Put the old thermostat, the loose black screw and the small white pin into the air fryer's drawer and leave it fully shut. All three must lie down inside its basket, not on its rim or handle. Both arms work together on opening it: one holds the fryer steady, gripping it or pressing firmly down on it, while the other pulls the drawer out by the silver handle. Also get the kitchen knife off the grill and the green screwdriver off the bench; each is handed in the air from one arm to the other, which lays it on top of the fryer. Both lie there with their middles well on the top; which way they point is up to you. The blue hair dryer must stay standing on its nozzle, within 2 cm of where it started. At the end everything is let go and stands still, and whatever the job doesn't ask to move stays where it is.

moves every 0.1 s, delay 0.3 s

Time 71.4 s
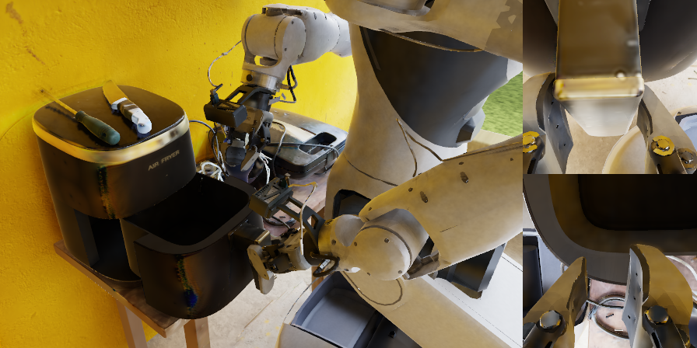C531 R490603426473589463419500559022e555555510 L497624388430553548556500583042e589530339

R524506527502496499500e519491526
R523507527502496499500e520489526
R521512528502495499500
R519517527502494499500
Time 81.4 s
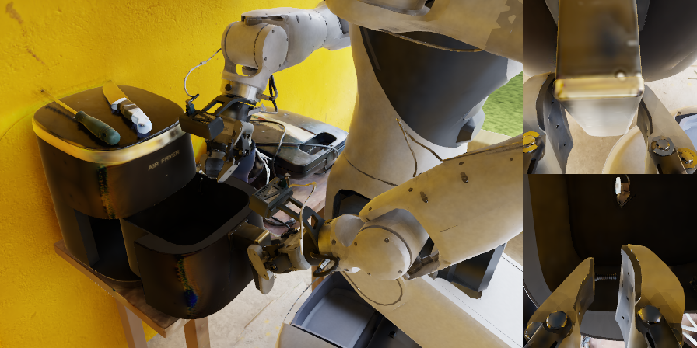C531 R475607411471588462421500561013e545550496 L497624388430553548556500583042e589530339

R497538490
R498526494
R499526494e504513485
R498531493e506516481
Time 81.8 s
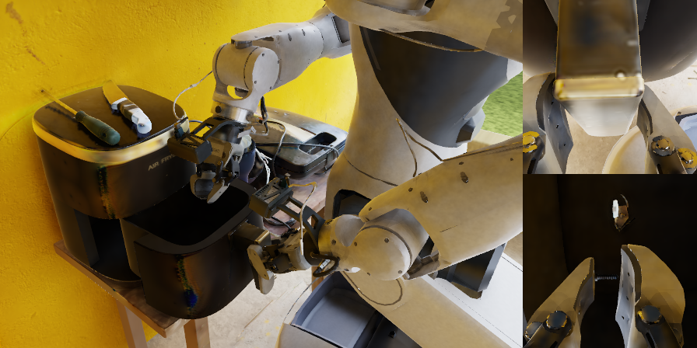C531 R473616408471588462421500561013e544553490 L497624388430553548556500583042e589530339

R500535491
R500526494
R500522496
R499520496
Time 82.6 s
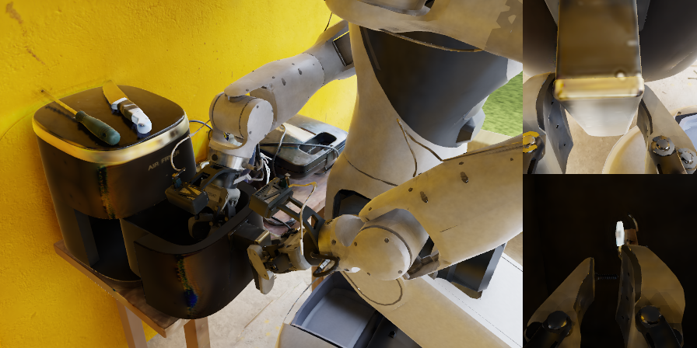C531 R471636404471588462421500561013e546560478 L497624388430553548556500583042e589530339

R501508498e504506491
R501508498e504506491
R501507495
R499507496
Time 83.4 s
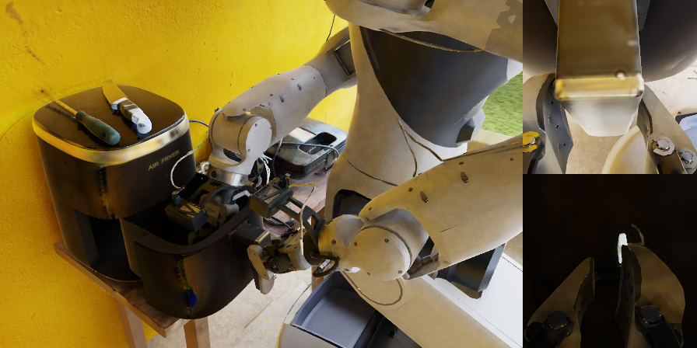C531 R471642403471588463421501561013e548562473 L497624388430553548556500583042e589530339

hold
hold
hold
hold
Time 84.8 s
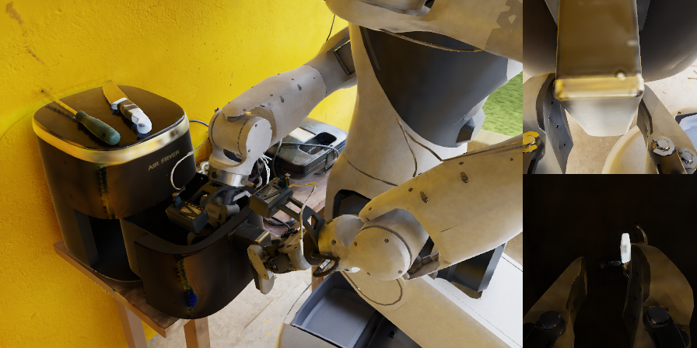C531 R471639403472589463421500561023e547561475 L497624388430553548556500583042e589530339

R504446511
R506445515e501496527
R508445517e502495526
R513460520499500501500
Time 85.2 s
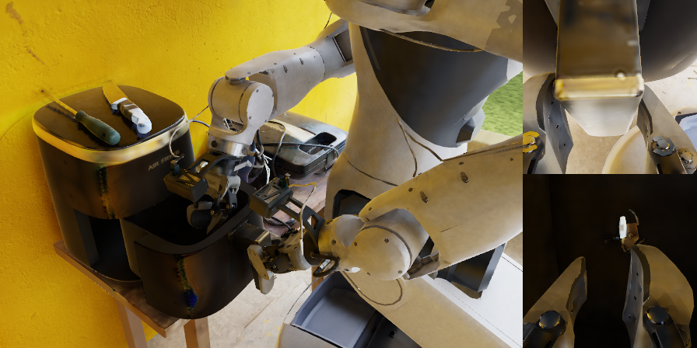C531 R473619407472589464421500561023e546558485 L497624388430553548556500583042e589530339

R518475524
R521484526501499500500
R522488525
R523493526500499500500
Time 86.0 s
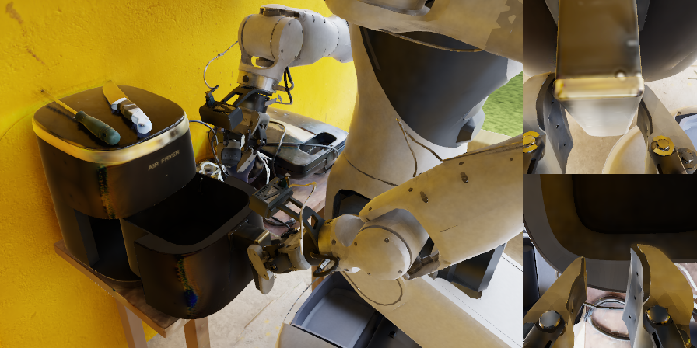C531 R488603424473589463420501560023e553557507 L497624388430553548556500583042e589530339

R525500528502498499500
R516499517
R516503517503493500500e507483519
R520507523506486500500e507478522
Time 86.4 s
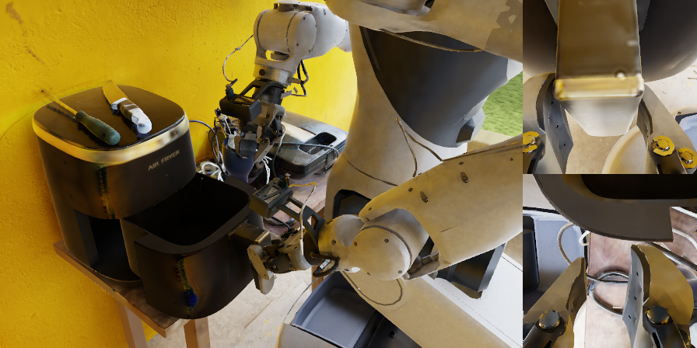C531 R497603434475590465418500557023e559553518 L497624388430553548556500583042e589530339

R513506522506490500500
R510506516506490500500
R512509516507485501500
R511511518508484501500e499482509
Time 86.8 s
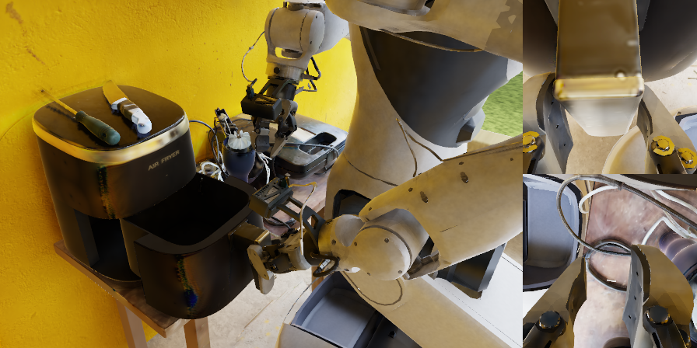C531 R502605440479592467411497546023e561549524 L497624388430553548556500583042e589530339

R510511516508484500500e496480507
R509511517509484500500
R509511516508484501500
R509511515508483501500
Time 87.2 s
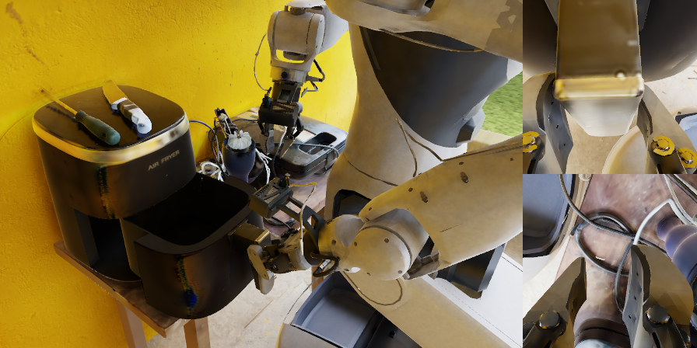C531 R507609446486595472403492523023e562544526 L497624388430553548556500583042e589530339

R509511515508484500500
R508512514508484500500e495488500
R507512513508484501500e495488500
R506514514509483501500
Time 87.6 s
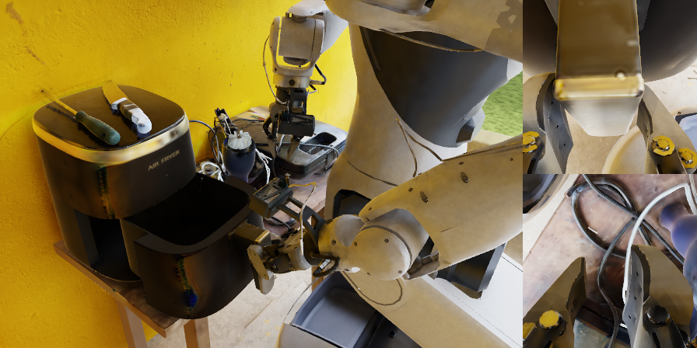C531 R511615452491598481401490495023e561540527 L497624388430553548556500583042e589530339

R506516512508483500500
R504520511508484500500
R503523510508484500500
R502528507507484500495e487497488
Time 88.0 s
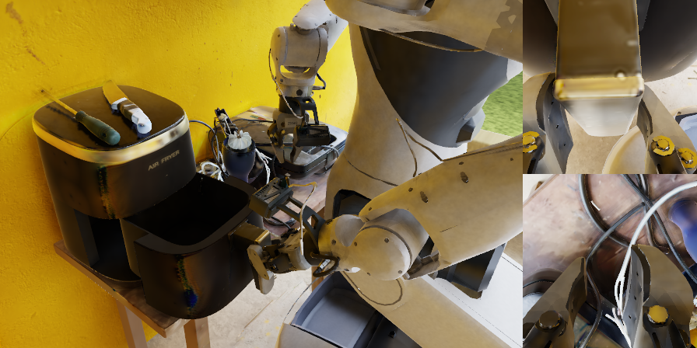C531 R513620457493599490405491471023e559538526 L497624388430553548556500583042e589530339

R499532505507484500495e484496485
R496534509510483500494
R496532507508485500500
R499522502504491499500
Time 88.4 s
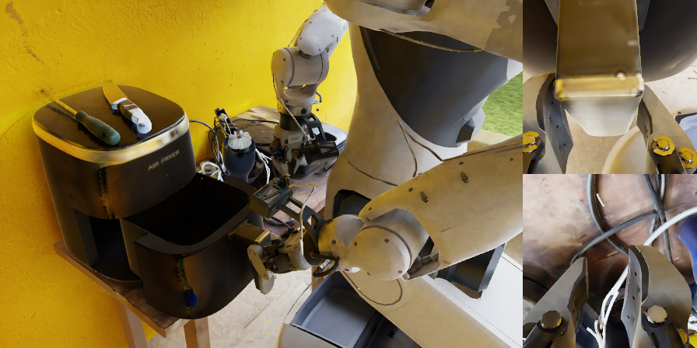C531 R513631460493600499415494448018e556539522 L497624388430553548556500583042e589530339

R500518502502496499500e488492488
R498517501e486488487
R497516507503498501500
R498513505
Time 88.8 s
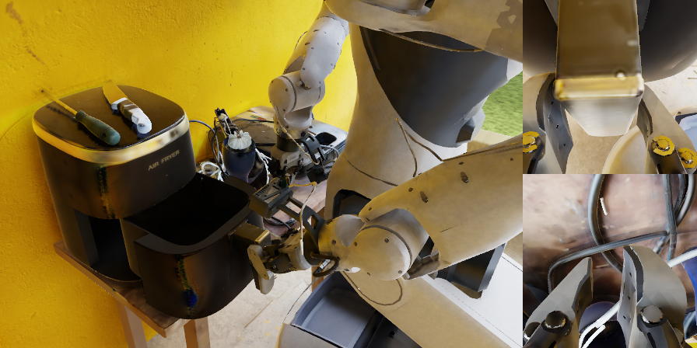C531 R512641460494600504423498436015e552541517 L497624388430553548556500583042e589530339

R500511501501499499500e491492490
R499509501e488487488
R497506505
R498506504501499501500
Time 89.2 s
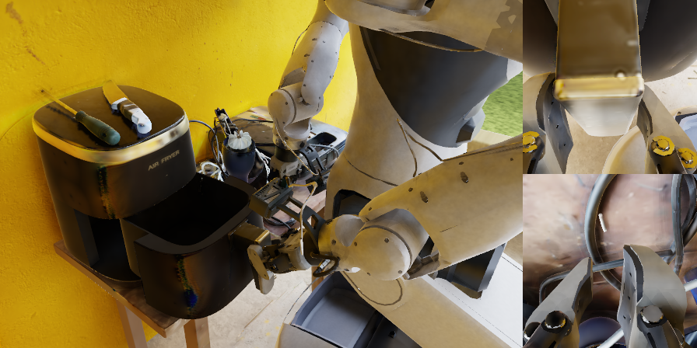C531 R512647461494600506425499434015e548539513 L497624388430553548556500583042e589530339

R499507501e492491490
R500508500e490489487
R498503505
R499501503
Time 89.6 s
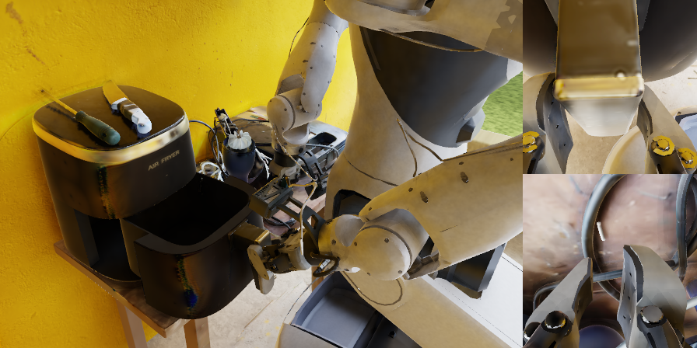C531 R511650461493600507426499433015e545536510 L497624388430553548556500583042e589530339

hold
hold
hold
hold
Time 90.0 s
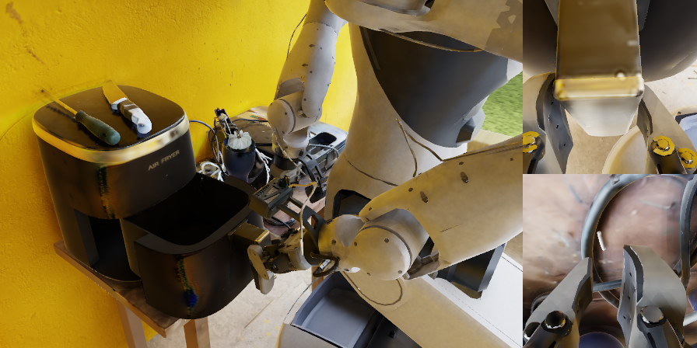C531 R511651462493599508426500433015e544534507 L497624388430553548556500583042e589530339

R499503501500496500494
R499506501500492500494
R500507502501495500500
R500507501e496498492
R500505500e495496492
R499502502
R499502502
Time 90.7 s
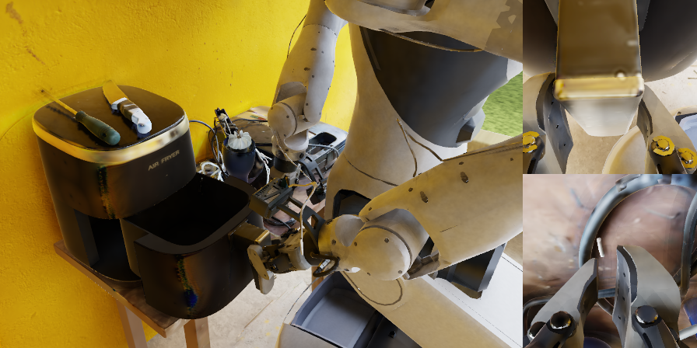C531 R511654462492599507431500428008e543534506 L497624388430553548556500583042e589530339

hold
R500502500
R500503501
R500503501
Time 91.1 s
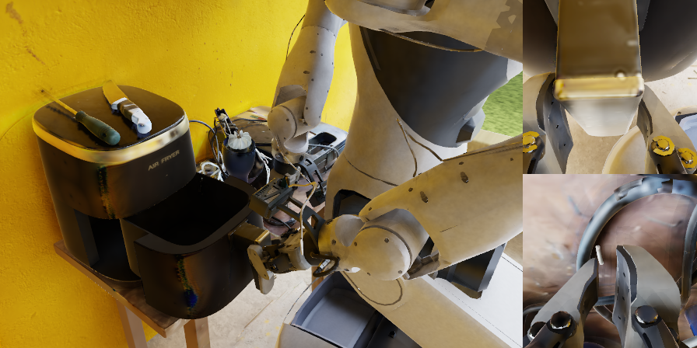C531 R510654462492599507431500428008e542534504 L497624388430553548556500583042e589530339

R501503501
R501504501
R501503501
R501503501
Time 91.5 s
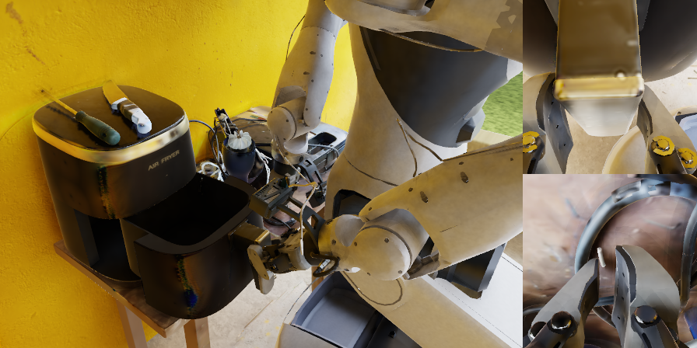C531 R510655462492599507431500428008e542534504 L497624388430553548556500583042e589530339

R501503501
R501503501
R501503501
R501503501
R501503501
R501503501
R501503501
R501503501
R501503501500500500493
R501502501500500500493
R501500501
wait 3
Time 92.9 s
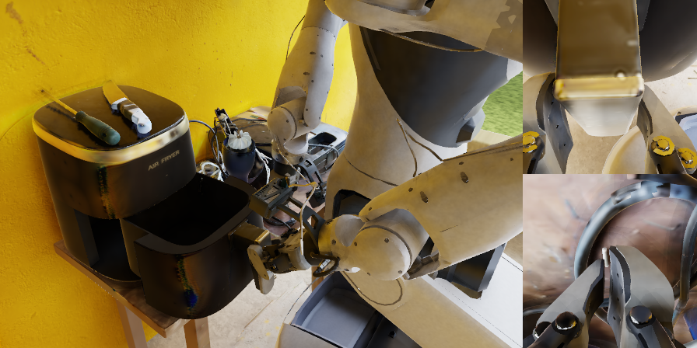C531 R510655462492599507431500428001e542534504 L497624388430553548556500583042e589530339

R501494501
R501488500
R500477498
R501468496
R499478497
R498492498
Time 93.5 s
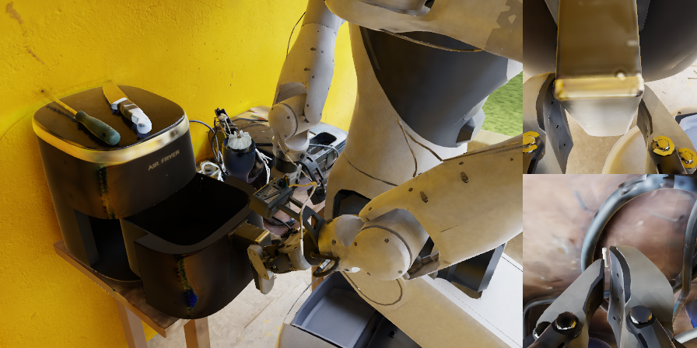C531 R511650462493599508431500428001e542531506 L497624388430553548556500583042e589530339

hold
hold
R501487498496507499500
R502475497492514498500
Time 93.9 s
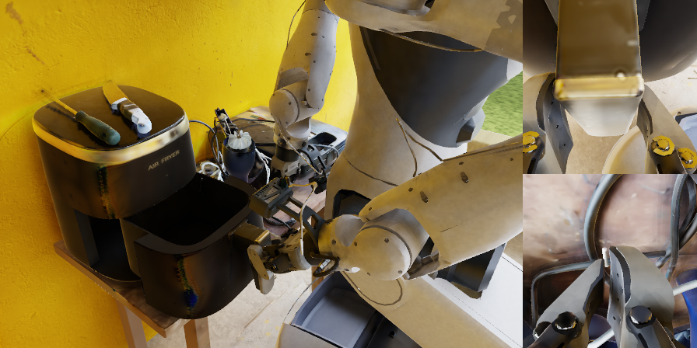C531 R512644462493600507429500429001e543526509 L497624388430553548556500583042e589530339

R500470497491516499500
R501470496491516499500
R501470496491516499500e511479517
R500469496491516499500e512480516
R499470497492516500500
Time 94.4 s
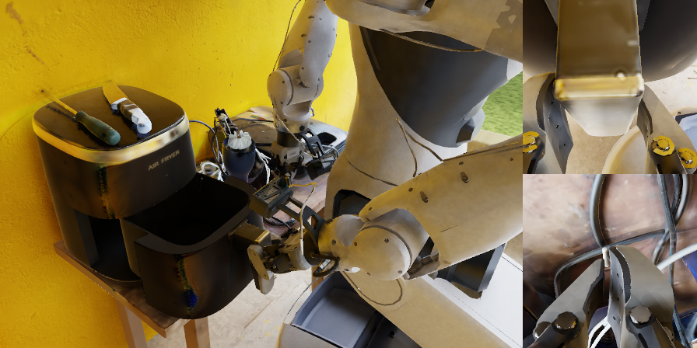C531 R513635461496600497416495446001e547522515 L497624388430553548556500583042e589530339

R499471495491517500500
R499473493491517499500
R497474492492516499500
R494477490492516500500
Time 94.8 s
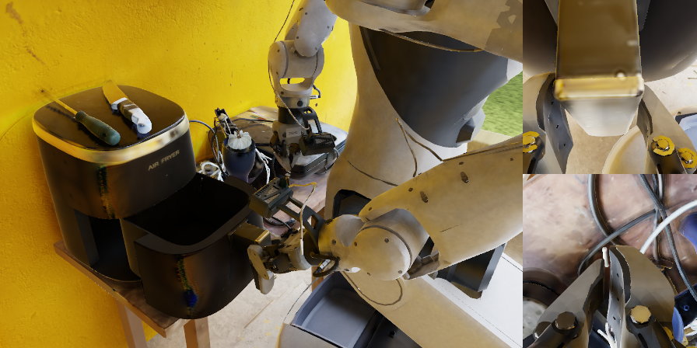C531 R514621458496598483404491472001e552515522 L497624388430553548556500583042e589530339

R492478488492517500500
R491481486493517500500
R490482483493517500500e504508505
R489484481493517500500e502511503
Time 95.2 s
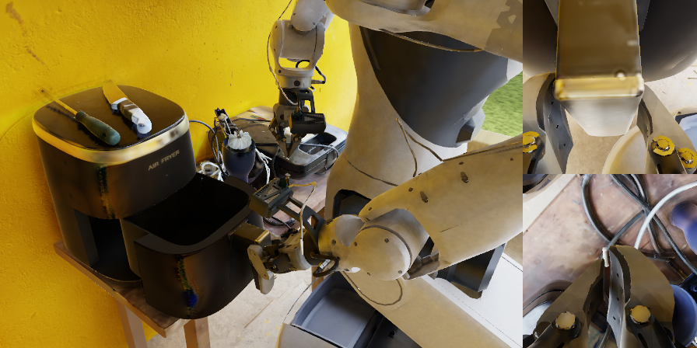C531 R512613455492596474401491495001e556513526 L497624388430553548556500583042e589530339

R488486479493517500500
R487487478493517500500
R486487476493517499500
R482490473494514499500
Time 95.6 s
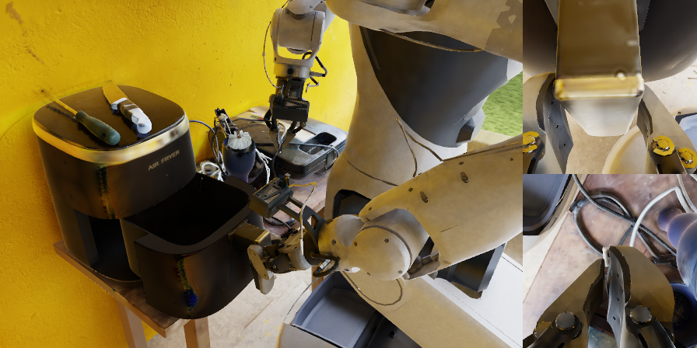C531 R507606447484593468404492526001e556516527 L497624388430553548556500583042e589530339

R476493471495510500500
R477496473496509500500e486518484
R477498474497507500500e485519482
R476500472497505500500
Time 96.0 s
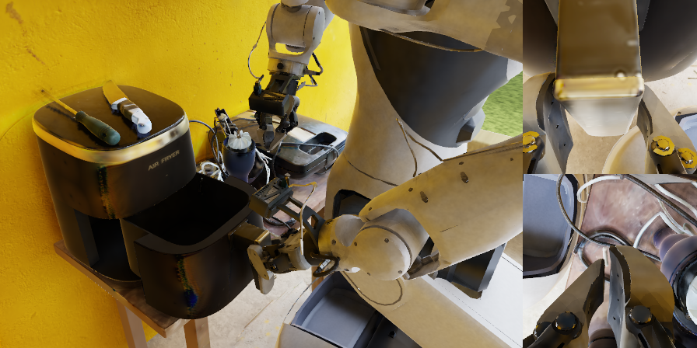C531 R499603437478591464410496544001e552520522 L497624388430553548556500583042e589530339

R474500472498505500500
R483500482499504500500
R484500481498504500500
R478501477498505500500
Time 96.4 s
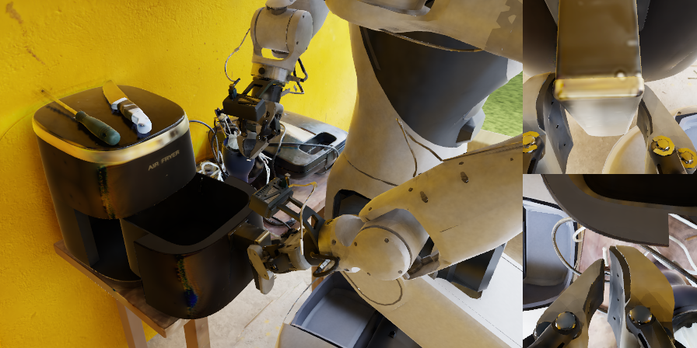C531 R491602428476590464414497551001e547524515 L497624388430553548556500583042e589530339

R475501472498505500500e488517472
R483500482499503500500e493515482
R485507482498503500500
R481515478498504500500
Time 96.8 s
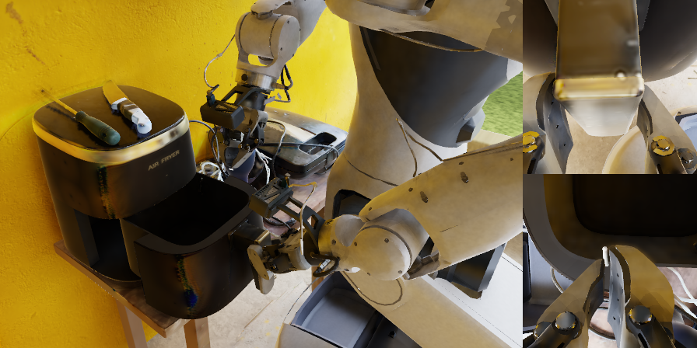C531 R483603419473589464417498556001e542528506 L497624388430553548556500583042e589530339

R480519475498504500500
R486527482
R492534489e501528480
R496538492e504531481
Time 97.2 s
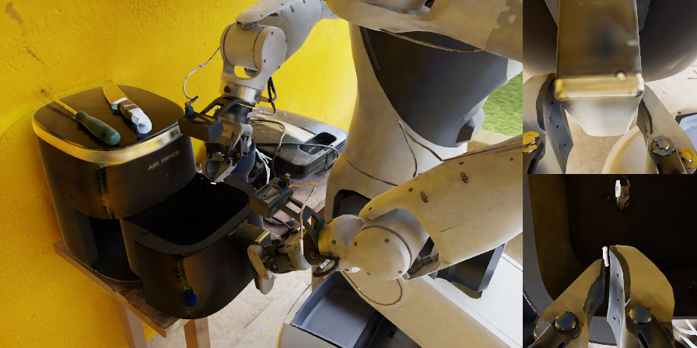C531 R476607411471588462420500560001e540534497 L497624388430553548556500583042e589530339

R499524492
R499523493
R497530494
R499536494
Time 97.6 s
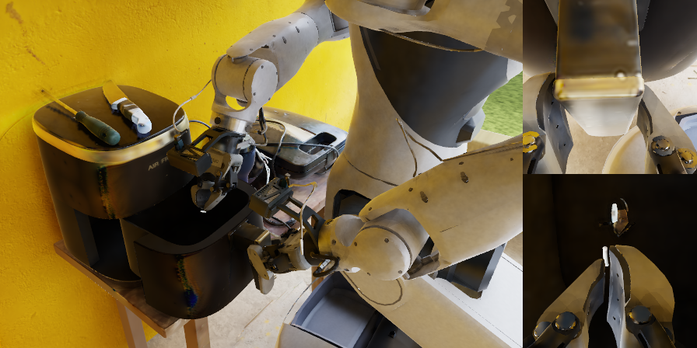C531 R473619407471588462420500560001e540543489 L497624388430553548556500583042e589530339

R499525495e507521485
R499520496e508520487
R500518493
R499517495
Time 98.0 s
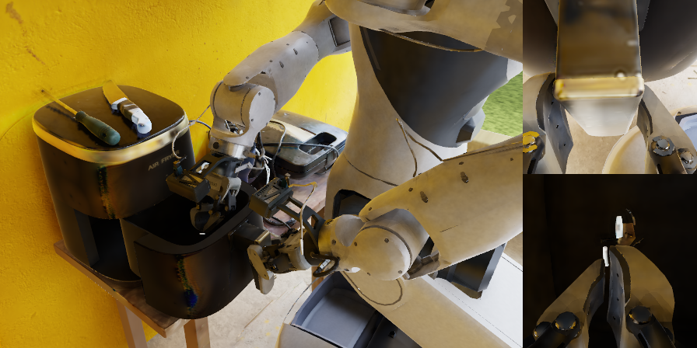C531 R472630406471588463420498560001e541549483 L497624388430553548556500583042e589530339

R499515497
R499512498
R500510498
R500508497e506510492
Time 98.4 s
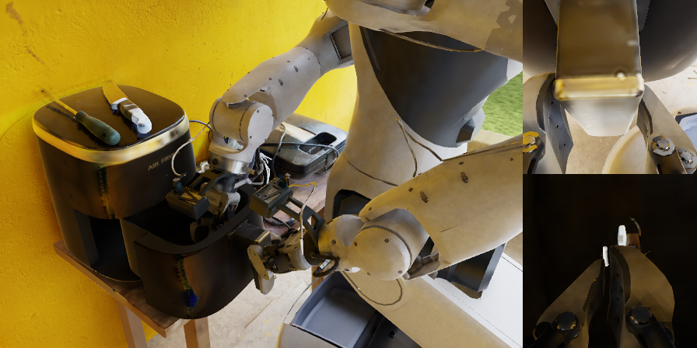C531 R471637404471588462420500560001e543554479 L497624388430553548556500583042e589530339

R500508498e506511492
R501507495
R499507497
R499504497
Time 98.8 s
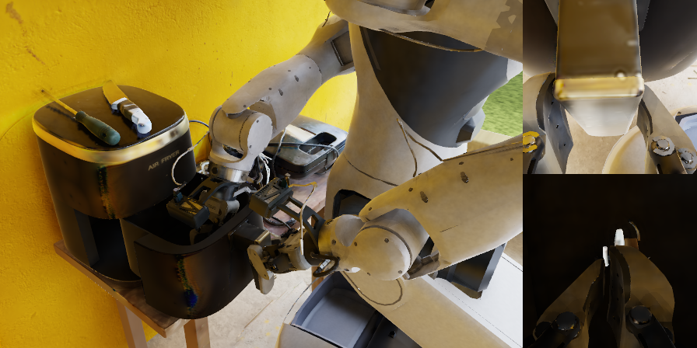C531 R471641403471588463420499560001e544556475 L497624388430553548556500583042e589530339

R500502499500501500522
R500501499500500500522
R501500499500500500515
hold
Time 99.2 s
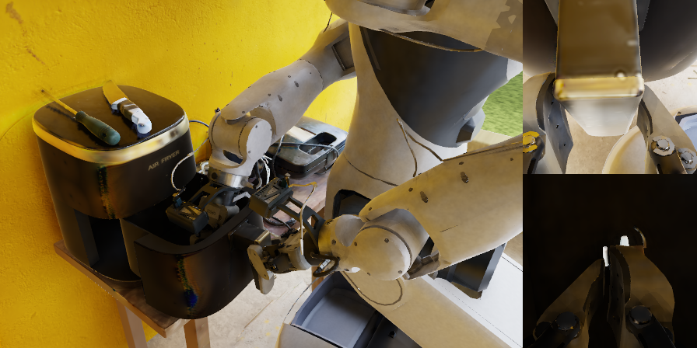C531 R471642403471588463421500561014e545557474 L497624388430553548556500583042e589530339

hold
hold
hold
hold
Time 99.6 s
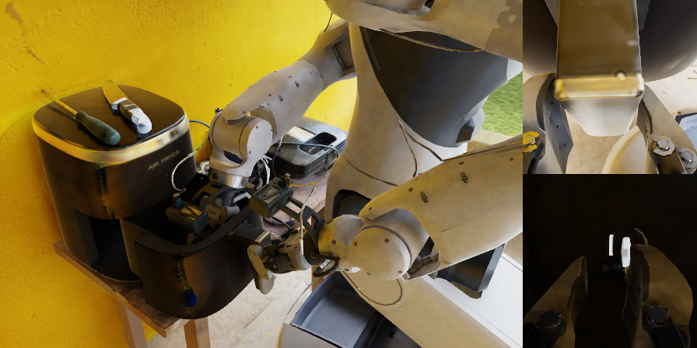C531 R471642403471588462421500561022e545557474 L497624388430553548556500583042e589530339

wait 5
R499493499
R499486499
R498475499
R499469500
R500464501
R501462503e500498518 Le505501508
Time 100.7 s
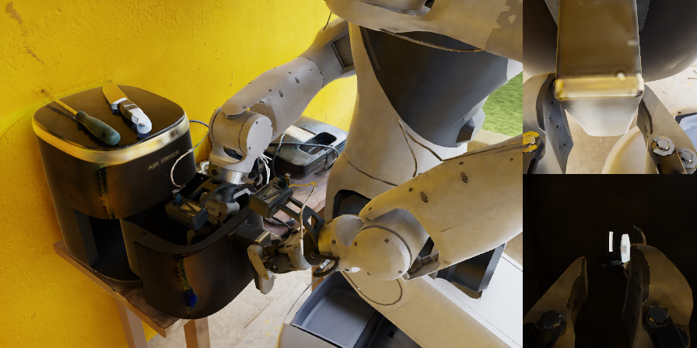C531 R471636403471589463421500561022e544556477 L497624388430553548556500583042e589530339

R500471503e502501512 Le506501509
R501471501
R503467506
R501468506
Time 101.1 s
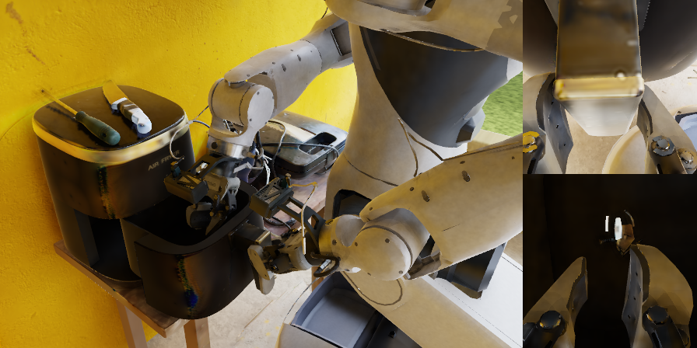C531 R472624405471588463421500561022e543553484 L497624388430553548556500583042e590530340

R502468506
R503466507
R501469506e501496510 Le504502507
R506475510e504500514 L487500509e501512508
